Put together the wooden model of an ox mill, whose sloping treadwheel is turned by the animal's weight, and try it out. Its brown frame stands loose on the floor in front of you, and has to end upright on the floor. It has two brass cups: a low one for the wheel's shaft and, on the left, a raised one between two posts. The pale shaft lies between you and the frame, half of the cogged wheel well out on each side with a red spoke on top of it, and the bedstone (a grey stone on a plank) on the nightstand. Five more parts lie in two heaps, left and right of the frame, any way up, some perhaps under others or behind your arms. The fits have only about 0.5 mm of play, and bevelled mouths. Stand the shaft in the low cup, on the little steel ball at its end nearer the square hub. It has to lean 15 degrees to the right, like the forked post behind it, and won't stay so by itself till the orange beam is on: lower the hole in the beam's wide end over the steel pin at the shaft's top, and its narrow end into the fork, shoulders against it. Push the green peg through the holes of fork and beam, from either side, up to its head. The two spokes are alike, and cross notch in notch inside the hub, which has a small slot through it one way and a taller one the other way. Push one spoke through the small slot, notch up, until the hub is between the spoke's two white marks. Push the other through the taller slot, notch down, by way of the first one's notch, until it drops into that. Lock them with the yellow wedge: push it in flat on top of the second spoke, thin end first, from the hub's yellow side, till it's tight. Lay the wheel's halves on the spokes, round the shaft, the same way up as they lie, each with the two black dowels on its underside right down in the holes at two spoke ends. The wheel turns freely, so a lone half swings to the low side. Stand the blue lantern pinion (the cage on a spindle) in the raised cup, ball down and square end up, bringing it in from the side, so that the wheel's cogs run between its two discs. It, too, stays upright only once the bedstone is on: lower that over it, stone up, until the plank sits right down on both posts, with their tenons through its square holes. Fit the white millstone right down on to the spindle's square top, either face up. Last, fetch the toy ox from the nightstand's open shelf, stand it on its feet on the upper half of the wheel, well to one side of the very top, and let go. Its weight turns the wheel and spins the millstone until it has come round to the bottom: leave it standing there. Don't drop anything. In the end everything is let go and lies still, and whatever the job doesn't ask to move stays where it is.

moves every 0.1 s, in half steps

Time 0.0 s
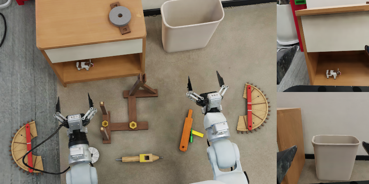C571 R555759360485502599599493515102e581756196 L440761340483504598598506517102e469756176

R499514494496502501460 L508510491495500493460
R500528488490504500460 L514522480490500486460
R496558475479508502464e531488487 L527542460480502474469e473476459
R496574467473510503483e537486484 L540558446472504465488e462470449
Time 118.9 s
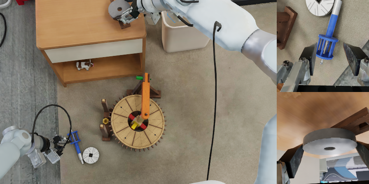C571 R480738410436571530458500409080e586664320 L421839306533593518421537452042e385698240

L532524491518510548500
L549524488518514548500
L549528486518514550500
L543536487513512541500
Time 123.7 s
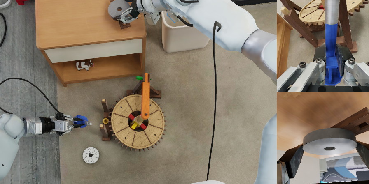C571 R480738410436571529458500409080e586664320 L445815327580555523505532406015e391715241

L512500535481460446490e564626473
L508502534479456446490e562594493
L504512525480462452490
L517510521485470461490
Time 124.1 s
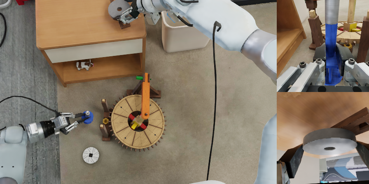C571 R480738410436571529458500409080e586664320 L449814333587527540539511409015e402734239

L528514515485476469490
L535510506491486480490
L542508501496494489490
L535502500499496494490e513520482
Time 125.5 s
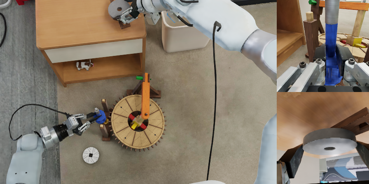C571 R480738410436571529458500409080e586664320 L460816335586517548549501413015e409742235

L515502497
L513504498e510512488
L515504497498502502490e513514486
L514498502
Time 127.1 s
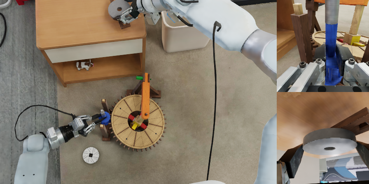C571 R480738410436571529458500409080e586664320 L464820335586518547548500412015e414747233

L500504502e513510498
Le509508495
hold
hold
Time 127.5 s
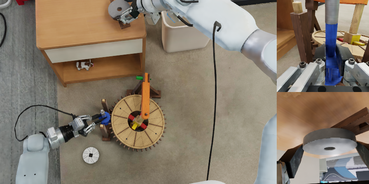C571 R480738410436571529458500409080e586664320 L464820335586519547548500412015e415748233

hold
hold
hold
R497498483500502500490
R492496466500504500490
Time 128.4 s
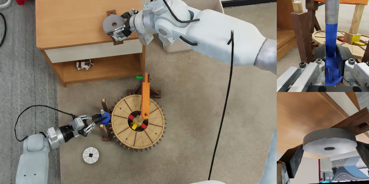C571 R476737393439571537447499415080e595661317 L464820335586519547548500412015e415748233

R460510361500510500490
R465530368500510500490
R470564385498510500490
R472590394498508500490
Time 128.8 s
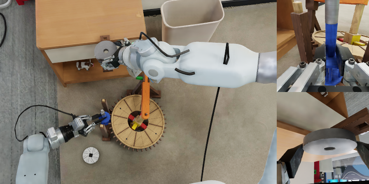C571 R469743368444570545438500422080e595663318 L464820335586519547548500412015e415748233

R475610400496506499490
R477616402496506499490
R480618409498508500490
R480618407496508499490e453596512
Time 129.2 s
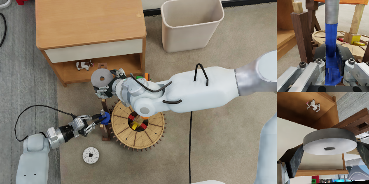C571 R465762354446569548433500426080e588674321 L464820335586519547548500412015e415748233

R482618409496508499490e452604506
R479614413496508499490
R484602428496506499490
R491592450
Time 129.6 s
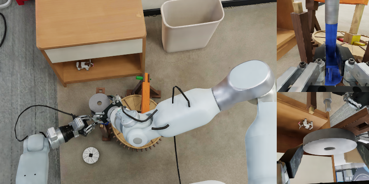C571 R460786337449570550429498430080e577694321 L464820335586519547548500412015e415748233

R500564478e490566486
R502544490498502498490e502554486
R502520500
R502506500
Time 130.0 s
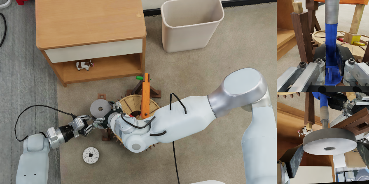C571 R461793335450571550428498431080e576702320 L464820335586519547548500412015e415748233

hold
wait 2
R500504502
R501510504
R503510505
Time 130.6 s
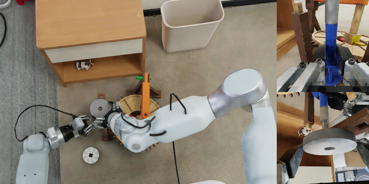C571 R460794335450571550428498431080e576703319 L464820335586519547548500412015e415748233

R504512503
R504514501e510524492
R504516501e512528490
R504516501
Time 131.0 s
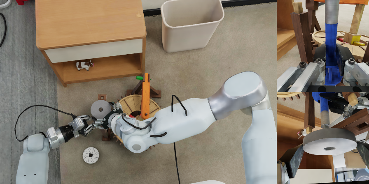C571 R461796335450571550428498430080e577706318 L464820335586519547548500412015e415748233

R501512504
R502512502
R500512500
R500514498e508522491
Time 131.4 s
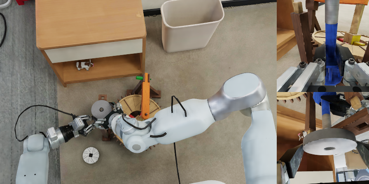C571 R461798335450571550428498431080e577707318 L464820335586518547548500412015e415748233

R500508500e508520491
R504506501
hold
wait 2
L500500500500500500514
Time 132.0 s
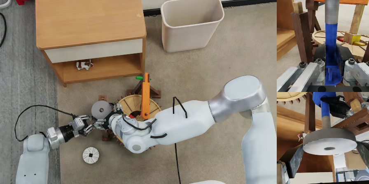C571 R461799335450571550428498431080e578710317 L464820335586518547548500412015e415748233

L500500500500500500514
L502500498500500500512
L503502496
L501504494
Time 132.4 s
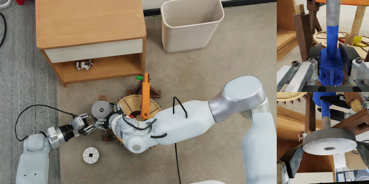C571 R461800335450571550428498431080e578710317 L464819335586518548548501413028e415748233

L501504496
L500502498
R500504500502498500490
R500508500
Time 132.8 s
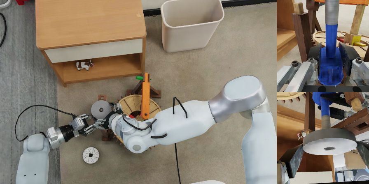C571 R461800336450570550428499430080e578710317 L464820335586518547548500412028e415748233

R502512498
R502512498500500498490
R500512498
R499512496e506522491
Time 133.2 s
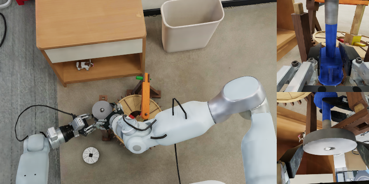C571 R461802336450570551428500430080e578711317 L464820335586518547548500412028e415748233

R499512496e508524489
R503510496
R502508498 Le509508495
R502508498 Le509508494
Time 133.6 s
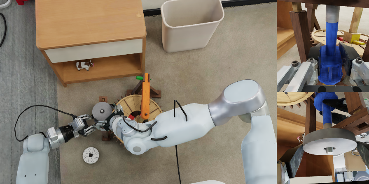C571 R461804335450570551428500430080e579714315 L464820335586519547548500412028e416748233

R502508498 L499496504
R502508498
R502512500e506518491
R500514500e506522489
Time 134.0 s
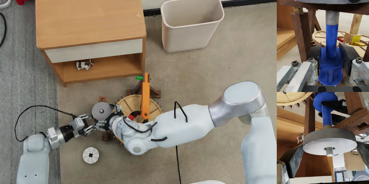C571 R461804335450570551429500430080e579716314 L464820335586518547548500412028e416749233

R502518500
R500500500500500500490
R500500500 L500500500
hold
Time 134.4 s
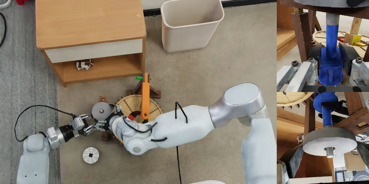C571 R461805335450570551429499430080e579717314 L464820335586518547548500412028e417749233

hold
hold
R500500500500500500514
R500500500500500500506
hold
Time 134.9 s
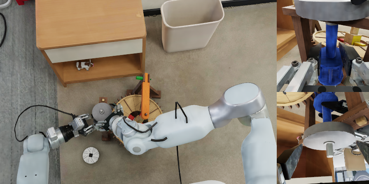C571 R461805336450570551429499430086e579717314 L464820335586518547548500412028e417749233

hold
hold
hold
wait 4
R500500500500500500514 L496500497
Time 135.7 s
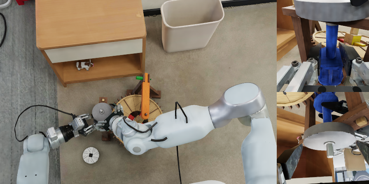C571 R461805336450570551429499430088e579717314 L464820335586518547548500412028e416749233

R500500500500500500514 L491498494
R503496496500500500510 L476496488
R505492495 L463494481
R513482484 L446492470499500504500
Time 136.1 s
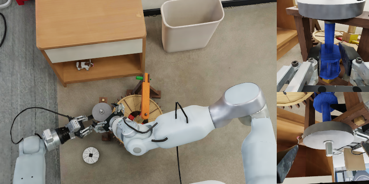C571 R461804335450570551428500430099e581717314 L460819332586519547548500412028e413747230

R522472480e529502495 L436490460499500506500
R532460471e544498494 L431484445493500519540
R541452465 L435484434485502530540
R564456469 L446476417479506541540e413406397
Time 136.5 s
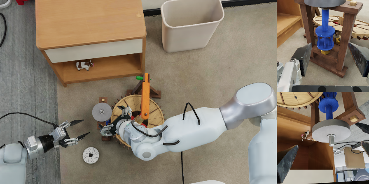C571 R469796330450570551428500430099e590715312 L444817320581538545548500412064e401736217

R583460478 L461476412475508550540e417386406
R609476493 L474478416476508555530
R620486501 L485484424474510554517
R629492507 L509514437472512554505
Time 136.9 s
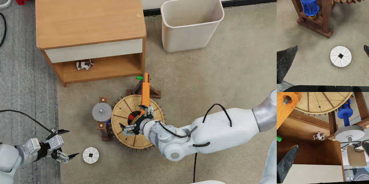C571 R492792329450570551429500430099e611707307 L435817304558576530545501411100e388716205

R628492509e628458429 L520538455474512556500
R630494509e625458414 L541560475476512555500
R630496509 L548572492478514555500
R630496509 L554570495479512547500
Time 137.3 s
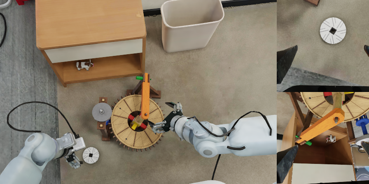C571 R515791332449569551429499430099e633698293 L437830298525596512538502408100e390721212

R630494511 L547564498480510543500
R634494514 L529548499486508532500
R634494514 L522534500490506521500e594610488
R635496516 L507520493494496509500e563570475
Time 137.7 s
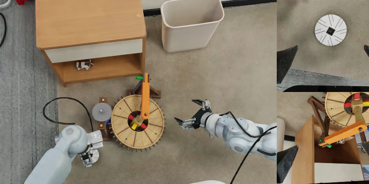C571 R544789334448569550429499429099e651685268 L444841298499600500532501405100e404740220

R637498518 L509508495
R627496518 L492500501
R615496518 L496500499
R583496515 L496502499
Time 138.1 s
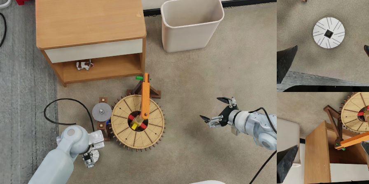C571 R567789336449570550429499430099e656679250 L445841298499600500533500406100e407743219

R560498515 Le512512490
R527496507 Le512512490
R513498504 L504500499
hold
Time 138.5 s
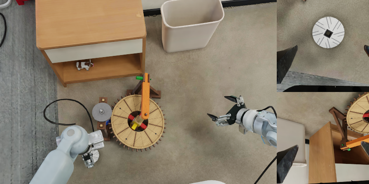C571 R572788337450570551428499430099e657678247 L444841297499600500533500406100e408744218

hold
hold
hold
hold
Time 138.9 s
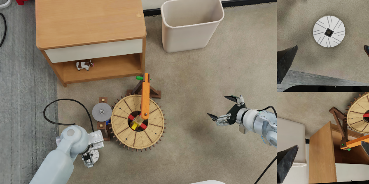C571 R572788337450570551428499430099e657678246 L444841298499600500533500406100e408744218

hold
hold
L500516500
L500530498
L499554496
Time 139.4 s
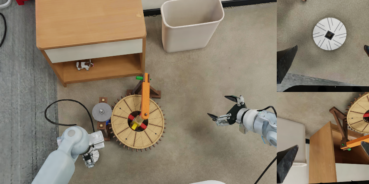C571 R572788337450570551428499430099e657678246 L445845298499600501533501406100e410746217

L497570495
L497568491e542534493
L495560491e544532492
L499542494
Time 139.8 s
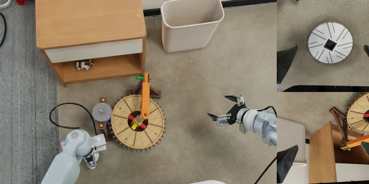C571 R572788337450570551428499430099e657678246 L445856298499600501532501405100e417751217

L492528497
L494516499
L496510499e519512493
L498504500e518512493
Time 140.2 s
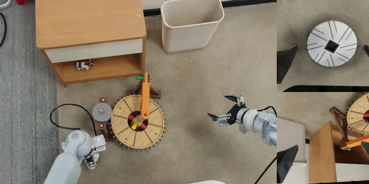C571 R572788337450570551428499430099e657678246 L444860298499600500533501406100e420753216

L503502496
L498502500500500500460
L498500500500500500460
L498500500500498500460
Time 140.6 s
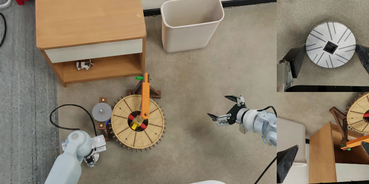C571 R572788337450570551428499430099e657678246 L444860297499600500533500406074e421753216

L498500500500500500460
L500500500500500500460
L500500500500500500460
L498492500
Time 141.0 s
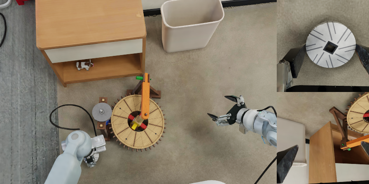C571 R572788337450570551428499430099e657678246 L444860297499600500533500406074e420753216

L500484500
L500454502
L500428502
L499426508e486490487
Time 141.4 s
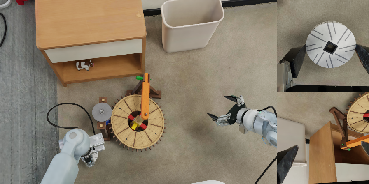C571 R572788337450570551428499430099e657678246 L444852296499600499534499406074e417751215

L503434507e492494488
L508464503
L501486504
hold
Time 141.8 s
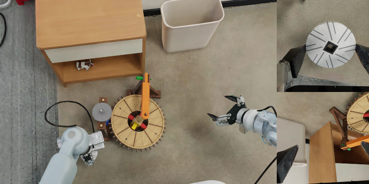C571 R572788337450570551428499430099e657678246 L444844297499600500533500406074e416750213

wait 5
L511490496499502496490
L523482494497506493490
L548462490495512491490
L571448488492516486490
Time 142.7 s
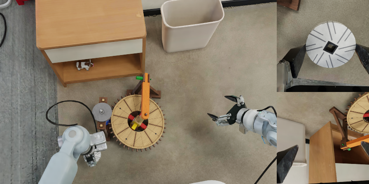C571 R572788337450570551428499430099e657678246 L451839295505600496528495404074e415749215

L587430491493524482490
L590418494495530483490
L585408503497538485490
L571404513498546489490
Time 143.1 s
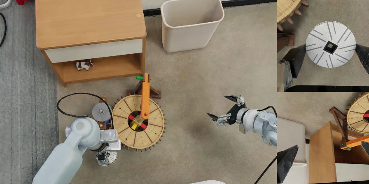C571 R572788337450570551428499430099e657678246 L467824292515598489509488401074e409745224

L543402534505550497490
L522402547508552503490
L495408564510548510490e464384624
L473414583514544515490
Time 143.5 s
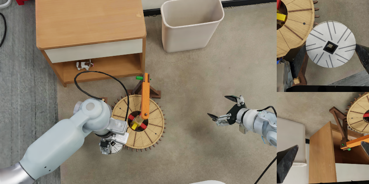C571 R572788337450570551428499430099e657678246 L474805300511599487474491404074e399725249

L458426598516536515490
L461438607516530511490
L463456605513522508490
L466470602511516506490e511446551
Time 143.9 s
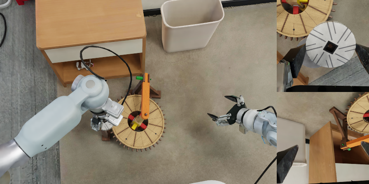C571 R572788337450570551428499430099e657678246 L466791323501600497451498413074e399710263

L474492581508510503490e509454540
L475506561505506505490
L487518528
L496520511
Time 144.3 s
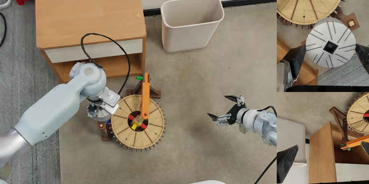C571 R572788337450570551428499430099e657678246 L462792333499600501448500415074e401704269

L499514504e498478510
L500508500e498474510
L493500503
hold
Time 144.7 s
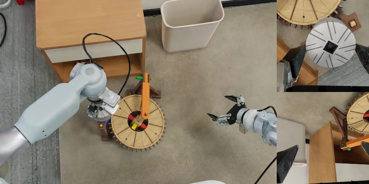C571 R572788337450570551428499430099e657678246 L462794333499600500448500415074e401702270

hold
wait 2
L498504502
L498510502502502500490
L496514499
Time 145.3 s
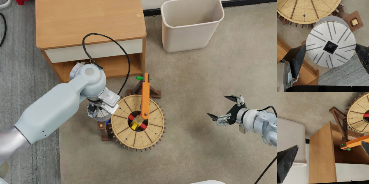C571 R572788337450570551428499430099e657678246 L462794334499600501448501415074e401702270

L497514495e495472505
L499512496e498466510
L491508503
L498508500
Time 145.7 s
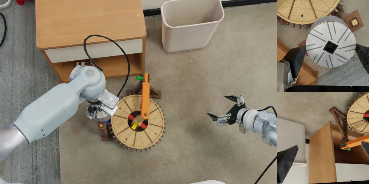C571 R572788337450570551428499430099e657678246 L461797333499600501447501415074e401698271

L502510500
L502510498e503480509
L502510498e502476511
L496506501
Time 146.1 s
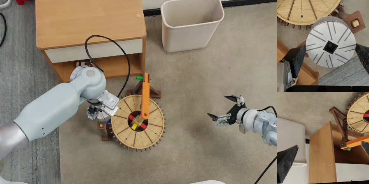C571 R572788337450570551428499430099e657678246 L461799333499600501447501415074e401696272

L500508500
L500510500
L502512500
L500514498e503486507
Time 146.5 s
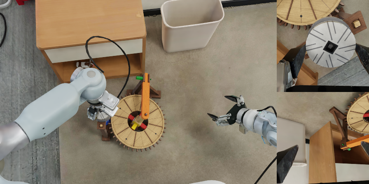C571 R572788337450570551428499430099e657678246 L461801333499600501447501415074e401696272

L502514498e503484509
L498510500
L500512500
L500508500
